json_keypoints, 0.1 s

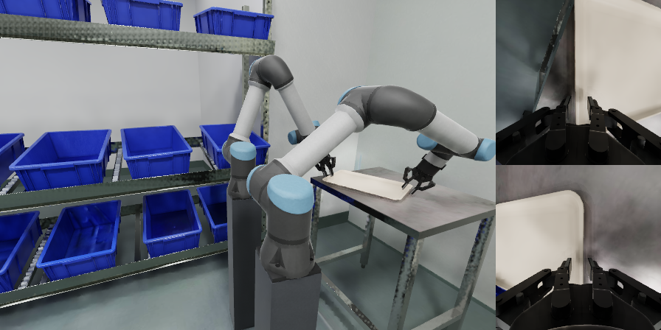R 743 31 30, -21 37 -90, 44 -79 -43, 27. L 506 324 29, 21 -36 -91, 45 -79 42, 27. Camera -254 -767 445, 25 93 -28, 97 -26 0
{"right": {"points": [767.3, -13.4, 138.4, 732.0, 50.0, 39.9, 753.0, 12.8, 19.8]}, "left": {"points": [481.0, 367.2, 138.1, 517.1, 305.0, 39.3, 495.9, 342.1, 19.4]}}

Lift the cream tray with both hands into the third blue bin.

{"right": {"points": [766.4, -12.5, 136.3, 731.1, 50.8, 37.9, 751.9, 13.8, 17.8]}, "left": {"points": [480.9, 366.2, 137.2, 517.1, 303.9, 38.4, 495.8, 341.1, 18.5]}}
